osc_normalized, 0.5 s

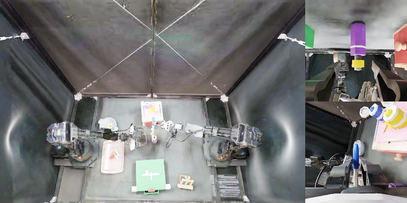R 146 -17 205, 25 90 -36, 24 -42 -88, 13. L 69 43 106, 6 -86 -51, 100 7 -1, 52. Camera -204 20 1248, 43 -2 -90, 0 -100 2

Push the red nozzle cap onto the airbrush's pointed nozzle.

[0.090, 0.022, 0.054, -0.362, 0.003, -0.037, 1.00, -0.166, 0.358, -0.048, 0.331, 0.076, 0.093, -0.63]
